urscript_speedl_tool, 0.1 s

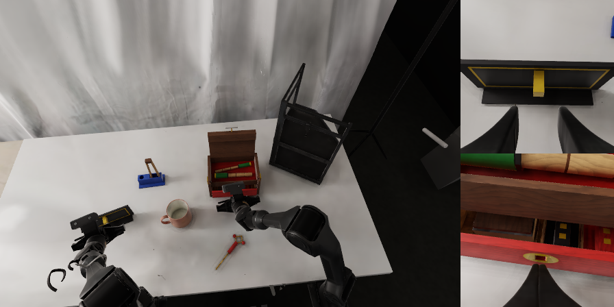R 5 1028 492, -16 72 68, 97 0 24, 0. L -455 951 341, -27 72 64, 92 0 40, 35. Camera 1057, -1 82 57, 100 1 0

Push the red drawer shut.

speedl(in_tool([0.019, 0.005, 0.020, 0.00, 0.00, 0.00]), a=5) # right
rq_move(255) # right
speedl(in_tool([0.000, 0.000, 0.000, 0.00, 0.00, 0.00]), a=5) # left
rq_move(162) # left
